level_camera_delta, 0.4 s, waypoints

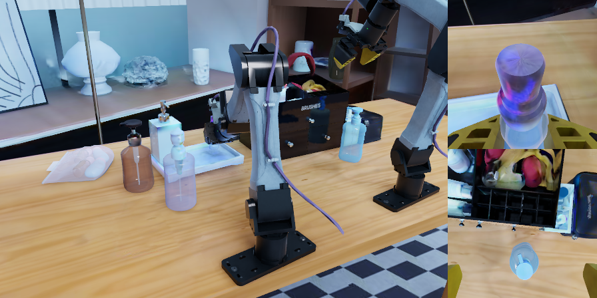R 384 199 1086, -24 87 42, 85 -2 53, 93. L -30 432 1078, -33 48 81, 93 1 37, 24. Camera 503, 0 41 91, 100 0 0

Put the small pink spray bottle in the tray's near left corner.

R500500500 L498472504505500501476
